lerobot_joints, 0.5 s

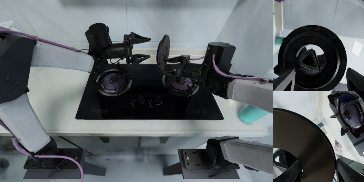R joints 9 69 33 14 -46 98, 312 -129 214, 52 81 -25, -47 3 -88, 43. L joints -30 108 63 49 56 -103, 354 -59 267, 8 -100 5, 16 6 99, 63. Camera -63 -15 544, 60 0 -80, 0 -100 0
{"right_j1.pos": 8.9, "right_j2.pos": 68.8, "right_j3.pos": 33.0, "right_j4.pos": 14.3, "right_j5.pos": -46.3, "right_j6.pos": 98.1, "right_grip.pos": 48, "left_j1.pos": -29.5, "left_j2.pos": 107.6, "left_j3.pos": 63.5, "left_j4.pos": 48.5, "left_j5.pos": 56.2, "left_j6.pos": -102.9, "left_grip.pos": 71}

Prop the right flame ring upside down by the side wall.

{"right_j1.pos": 0.3, "right_j2.pos": 62.3, "right_j3.pos": 45.1, "right_j4.pos": -25.7, "right_j5.pos": -35.5, "right_j6.pos": 78.4, "right_grip.pos": 0, "left_j1.pos": -20.1, "left_j2.pos": 92.4, "left_j3.pos": 60.8, "left_j4.pos": 10.9, "left_j5.pos": 65.0, "left_j6.pos": -73.3, "left_grip.pos": 71}
